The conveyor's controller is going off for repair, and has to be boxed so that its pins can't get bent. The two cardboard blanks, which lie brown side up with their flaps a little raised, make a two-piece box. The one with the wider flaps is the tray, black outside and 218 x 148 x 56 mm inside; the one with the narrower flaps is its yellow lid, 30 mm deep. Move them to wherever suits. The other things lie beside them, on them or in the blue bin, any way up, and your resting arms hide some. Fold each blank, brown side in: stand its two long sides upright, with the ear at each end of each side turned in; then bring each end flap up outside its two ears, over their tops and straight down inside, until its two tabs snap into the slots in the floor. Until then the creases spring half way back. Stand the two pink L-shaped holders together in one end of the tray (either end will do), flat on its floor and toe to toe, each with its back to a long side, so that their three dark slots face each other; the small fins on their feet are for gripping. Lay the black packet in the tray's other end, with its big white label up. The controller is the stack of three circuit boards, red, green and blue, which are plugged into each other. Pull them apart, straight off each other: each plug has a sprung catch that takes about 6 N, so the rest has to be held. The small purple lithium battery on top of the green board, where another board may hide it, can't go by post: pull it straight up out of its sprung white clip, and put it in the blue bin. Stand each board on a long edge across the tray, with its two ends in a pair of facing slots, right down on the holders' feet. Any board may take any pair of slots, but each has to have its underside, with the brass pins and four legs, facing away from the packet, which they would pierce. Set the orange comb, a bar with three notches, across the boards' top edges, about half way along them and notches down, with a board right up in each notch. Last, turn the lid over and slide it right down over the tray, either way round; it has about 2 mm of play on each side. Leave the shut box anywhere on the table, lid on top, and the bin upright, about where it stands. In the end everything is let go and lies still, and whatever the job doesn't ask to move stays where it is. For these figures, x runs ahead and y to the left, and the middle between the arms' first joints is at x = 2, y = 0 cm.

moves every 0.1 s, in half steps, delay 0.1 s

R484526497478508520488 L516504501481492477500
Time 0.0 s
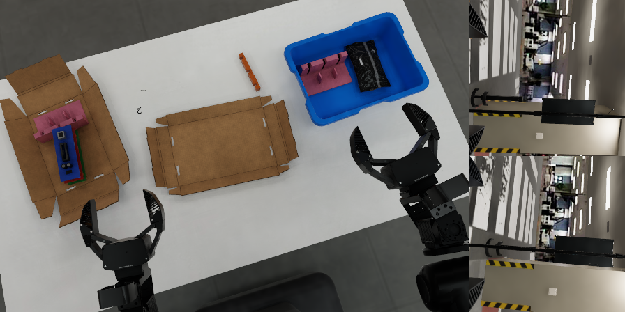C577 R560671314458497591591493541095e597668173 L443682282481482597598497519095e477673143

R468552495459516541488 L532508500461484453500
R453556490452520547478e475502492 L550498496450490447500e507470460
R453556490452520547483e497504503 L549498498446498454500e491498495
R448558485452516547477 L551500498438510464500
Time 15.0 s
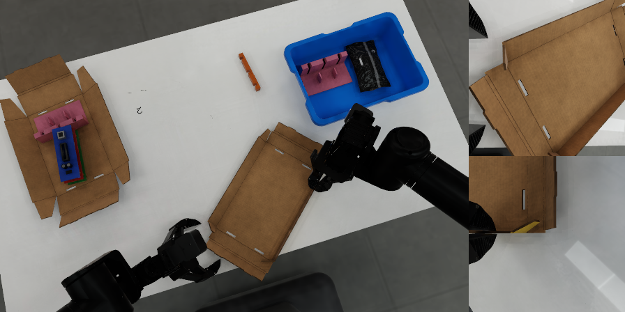C577 R547747289484595474586500448003e614666247 L484756258554579530550499413093e405654192

L526490528477496537500
L526492511470496545500
L534484501478494539500
L535482497488492530500e581554542
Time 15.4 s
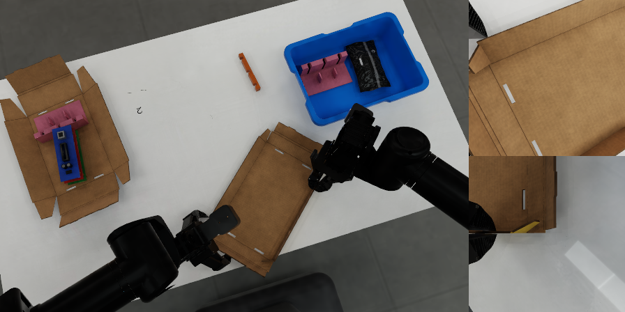C577 R547747289484595474586500449003e614666247 L487757261528595515554498416093e415661206

L538486488490482518500
L546488484489472509500
L540484482470466500500
L534480480450464492500
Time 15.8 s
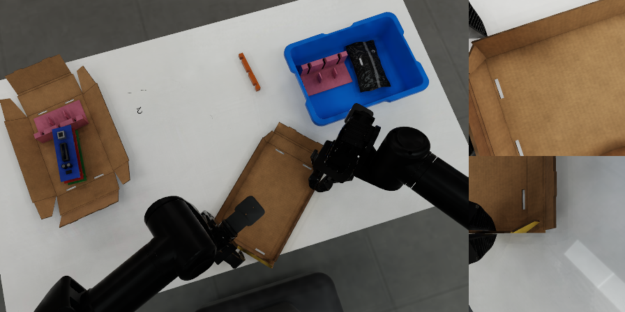C577 R548747289485595474586500449003e614666247 L492754259511599510566500425094e431672211

L514480503452452498500e539476583
L509482516456442506500e545482568
L500490513467430510500e518492527
L490496509477424511500e488498492
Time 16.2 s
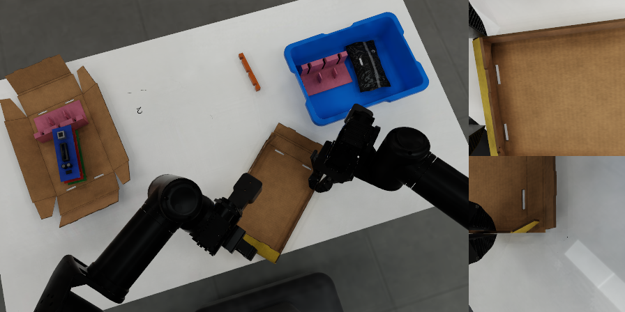C577 R547747289484595474586500449003e614666247 L495752258512598487585483449094e437671219

L479502493484428509495
L476502483492434506495
L486496485496434499485
L491494489497434495487e454504423
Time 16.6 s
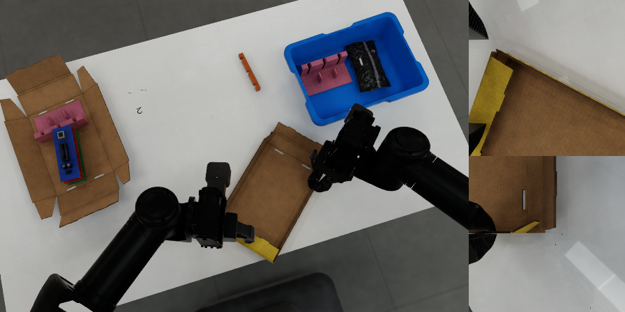C577 R547747289484595474586500448003e614666247 L492750258516598486599485505089e431672210

L497492490501434490476e456500424
L498490493504436489482
L503492492505438485475
L503494497510440482482
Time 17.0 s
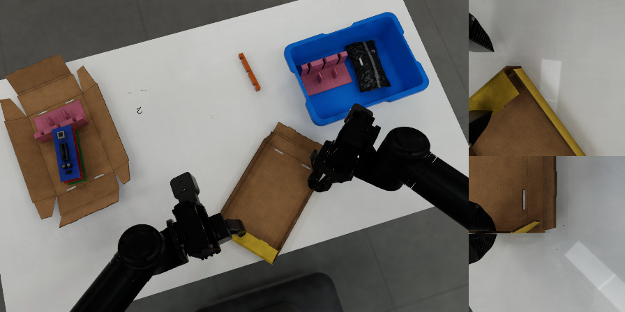C577 R547747289484595474586500448003e614666247 L492748258528596500584475549063e425673192

L505496497515440480477
L506498496517442476485
L506500494517448476480
L505502497517454480487
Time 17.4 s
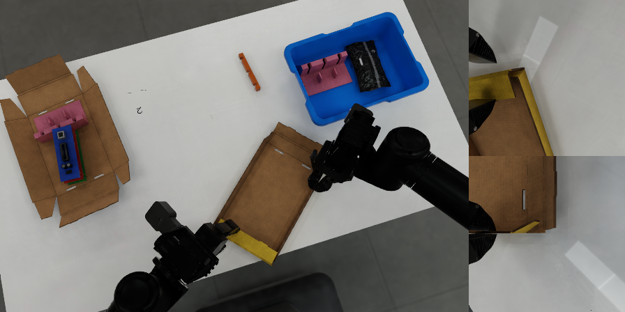C577 R547747289484595474586500448003e614666247 L494746261539588527552455573039e426674175

L506506500511468487484
L506508502504478493489
L504508501489490509490
L504508501474500521494
